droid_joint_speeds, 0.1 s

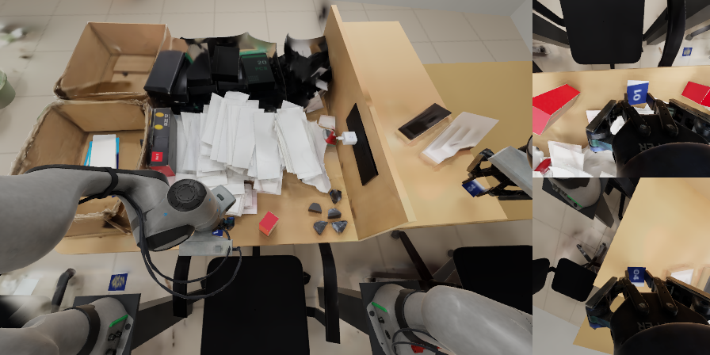R joints -24 -36 -2 -154 -2 117 35, 307 -601 272, -2 0 -100, 86 50 -2, 40. L joints -10 9 -39 -151 16 157 -63, 264 119 51, -1 2 -100, 1 100 2, 46. Camera 124 -26 793, 40 -4 -92, -4 -100 3

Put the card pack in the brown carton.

[0.00, 0.00, 0.00, 0.00, 0.00, 0.00, 0.00, 1.00, -0.01, 0.00, 0.01, 0.01, 0.00, 0.00, 0.00, 0.93]
